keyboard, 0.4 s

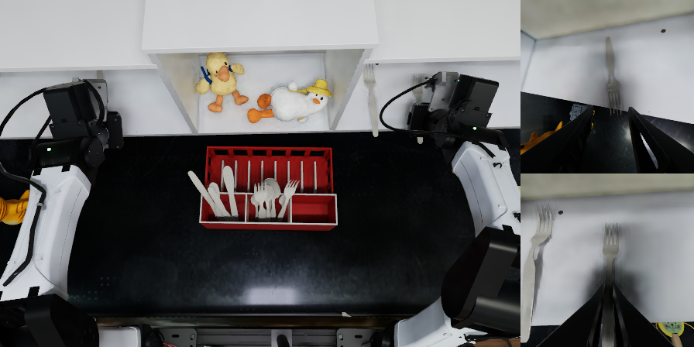R 343 744 344, 2 80 60, 100 2 -6, 11. L -346 686 303, -29 76 58, 96 27 11, 45. Camera 848, -2 96 27, 100 2 0

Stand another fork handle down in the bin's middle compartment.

R> a3 r8 s6 k1 x4 L> a17 f6 w18 i2 q4 l5
